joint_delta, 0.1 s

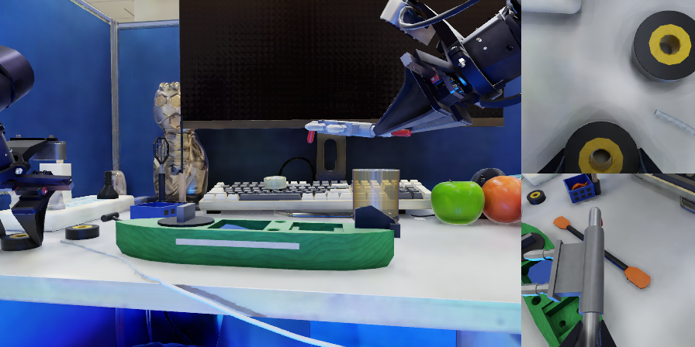R joints 10 82 47 1 -31 -14, 381 -149 140, 59 62 -51, 67 -73 -11, 10. L joints -5 107 66 -16 -1 0, 448 279 17, 50 -2 -87, -4 -100 1, 44. Camera -33 -16 111, 100 0 -4, 0 -100 0

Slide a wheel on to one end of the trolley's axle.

R507544577419406425490 L500499498504500500456
